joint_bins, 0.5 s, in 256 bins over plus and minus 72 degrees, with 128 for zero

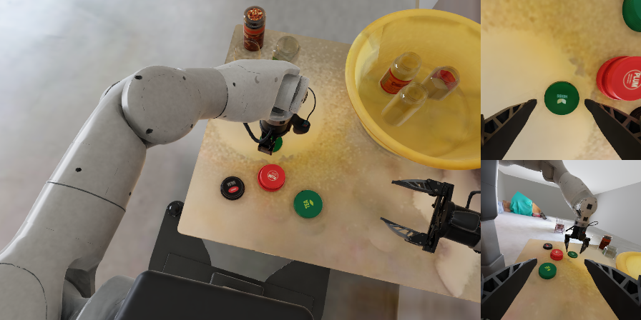R joints -90 -17 60 -72 66 -43 80, 313 -299 172, 19 96 -20, 97 -15 16, 82. L joints 3 -95 47 -51 -56 28 -47, 472 -16 34, -1 -2 -100, -99 17 1, 82. Camera 103 -9 860, 32 7 -94, 22 -98 0

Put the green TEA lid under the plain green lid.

128 128 128 128 128 128 128 255 133 126 129 133 129 126 128 170
